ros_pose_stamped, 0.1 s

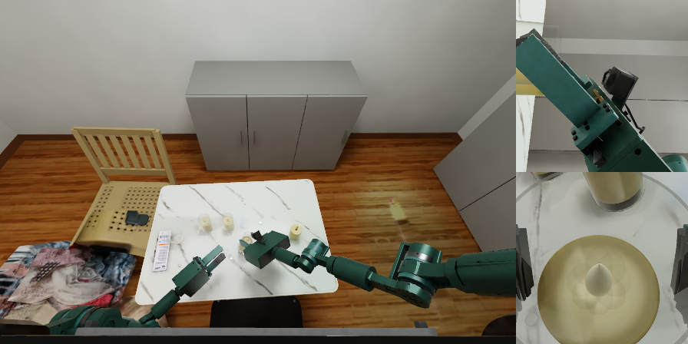R 375 36 107, 49 62 -62, 61 -75 -27, 52. L 300 134 166, 71 -71 -1, 1 0 100, 80. Base. Camera 60 0 1002, 59 0 -81, 0 -100 1
right_pose: {position: {x: 0.3748, y: 0.0360, z: 0.1068}, orientation: {x: -0.865, y: -0.244, z: -0.355, w: 0.257}}
right_gripper: {position: 0.0516}
left_pose: {position: {x: 0.2997, y: 0.1344, z: 0.1663}, orientation: {x: 0.655, y: 0.276, z: 0.266, w: 0.652}}
left_gripper: {position: 0.0800}
base: {forward: 0.0000, left: 0.0000, turn_left: 0.000}

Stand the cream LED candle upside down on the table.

right_pose: {position: {x: 0.3757, y: 0.0277, z: 0.1170}, orientation: {x: -0.861, y: -0.201, z: -0.358, w: 0.299}}
right_gripper: {position: 0.0114}
left_pose: {position: {x: 0.2939, y: 0.1202, z: 0.1718}, orientation: {x: 0.656, y: 0.276, z: 0.264, w: 0.651}}
base: {forward: 0.0000, left: 0.0000, turn_left: 0.002}
